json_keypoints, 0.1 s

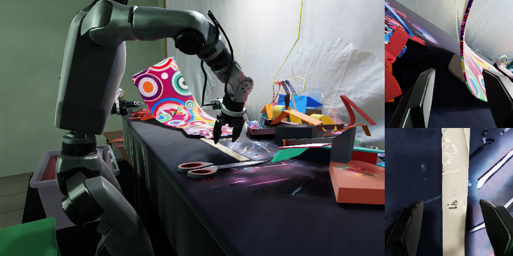R 318 -114 34, -2 37 -93, 100 6 0, 53. L 154 421 76, 100 -7 4, -8 -84 53, 46. Camera -11 -749 220, 33 92 -21, 94 -34 0
{"right": {"points": [320.9, -158.2, 145.5, 281.5, -116.3, 34.0, 354.4, -112.1, 33.7]}, "left": {"points": [34.4, 429.7, 70.9, 151.2, 393.5, 93.3, 156.6, 448.9, 58.7]}}

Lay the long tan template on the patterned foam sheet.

{"right": {"points": [321.0, -151.3, 140.6, 280.9, -109.7, 29.1, 355.2, -105.4, 28.8]}, "left": {"points": [34.4, 429.5, 70.8, 151.3, 393.8, 92.9, 156.6, 448.4, 58.7]}}
